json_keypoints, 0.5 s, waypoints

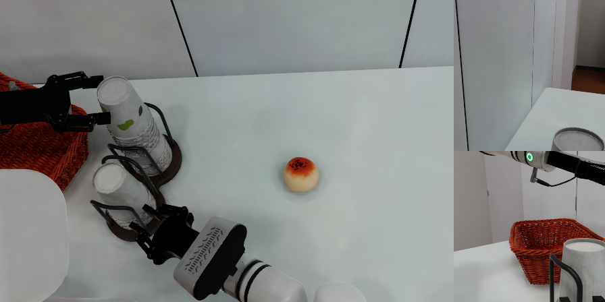R 269 55 102, 49 84 -25, 86 -50 0, 26. L 413 114 216, 31 -89 -35, -94 -33 0, 62. Camera 5 -195 806, 47 16 -87, 7 -99 -15
{"right": {"points": [210.7, -45.5, 132.3, 249.5, 66.4, 102.3, 289.0, 43.3, 102.3]}, "left": {"points": [376.0, 220.7, 257.3, 374.8, 100.8, 215.9, 452.1, 128.1, 215.8]}}

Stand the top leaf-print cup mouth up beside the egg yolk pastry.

{"right": {"points": [221.4, -29.3, 126.4, 260.6, 82.3, 96.1, 299.6, 59.4, 96.1]}, "left": {"points": [383.2, 198.8, 256.0, 381.8, 78.8, 215.0, 459.2, 105.9, 215.0]}}
